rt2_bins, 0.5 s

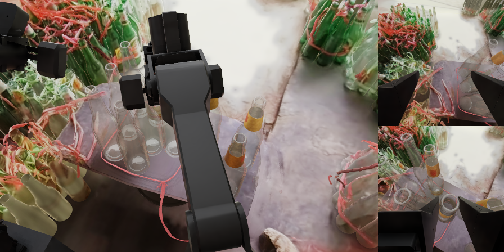R 375 -39 244, 60 31 -74, 45 -89 0, 26. L 357 233 282, 76 0 -65, 2 -100 1, 86. Camera -13 -195 696, 55 16 -82, 29 -96 0

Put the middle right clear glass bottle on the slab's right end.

0 128 127 152 128 128 128 255 128 128 128 128 128 128 0
